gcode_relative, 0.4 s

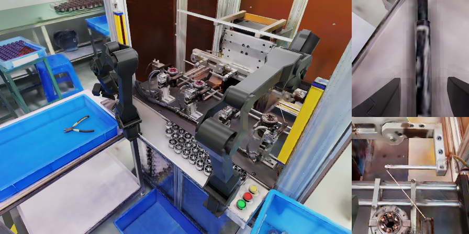R 355 -220 395, 76 2 -65, 2 -100 0, 86. L 86 457 149, 33 23 -92, 57 -82 0, 31. Camera -338 -377 785, 54 54 -65, 71 -71 0

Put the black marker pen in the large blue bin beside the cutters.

T2 G91 G1 X-0.7 Y-0.1 Z-3.4 A0.1 B0.0 C-0.1 S32.0
